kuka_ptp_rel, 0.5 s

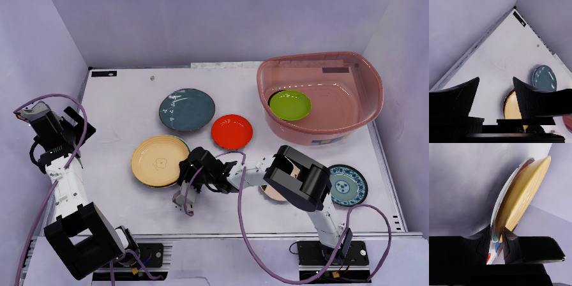R joints 60 121 66 16 -8 -97, 287 154 27, 28 73 -63, 21 59 78, 20. L joints 32 71 52 -15 7 -19, 328 467 183, 76 34 -55, 57 -75 32, 82. Camera -171 20 961, 51 2 -86, 0 -100 -3

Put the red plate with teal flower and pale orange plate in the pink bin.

R: PTP_REL {A1 3.14, A2 -16.13, A3 -9.47, A4 3.57, A5 8.16, A6 4.60}
R: GRIP(0.0)
L: GRIP(82.8)
